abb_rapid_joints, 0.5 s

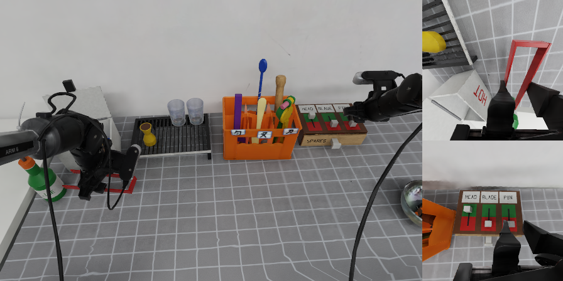R joints -8 119 -84 12 24 -17, 522 -358 100, 57 0 -82, 0 -100 0, 34. L joints -5 105 -60 18 44 78, 350 316 70, 15 21 -96, -98 15 -12, 43. Camera 11 35 589, 66 2 -75, 0 -100 -3
T_ROB_R: MoveAbsJ [-8.3,119.0,-83.6,11.9,24.2,-17.1], vmax, fine, tool0;
T_ROB_R: g_MoveTo 34.0;
T_ROB_L: MoveAbsJ [-5.2,105.3,-60.2,18.0,44.2,77.8], vmax, fine, tool0;
T_ROB_L: g_MoveTo 43.0;

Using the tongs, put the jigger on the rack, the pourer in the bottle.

T_ROB_R: g_MoveTo 33.7;
T_ROB_L: MoveAbsJ [-5.0,113.3,-64.5,19.7,45.7,81.4], vmax, fine, tool0;
T_ROB_L: g_MoveTo 41.7;
